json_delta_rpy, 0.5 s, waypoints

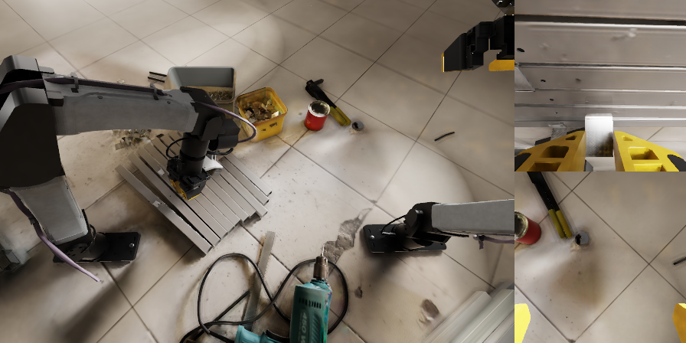R 272 -438 311, 49 1 -87, 2 -100 -1, 94. L 123 179 60, -37 36 -86, -68 -73 -1, 17. Camera -82 -4 559, 47 -2 -88, -3 -100 1

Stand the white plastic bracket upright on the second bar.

{"right": {"position": {"x": 0.1, "y": 0.0, "z": 0.1}}, "left": {"position": {"x": -1.6, "y": -7.2, "z": 2.3}, "rotation": {"roll": -0.9, "pitch": 1.2, "yaw": -0.2}, "grip": 0.00}}
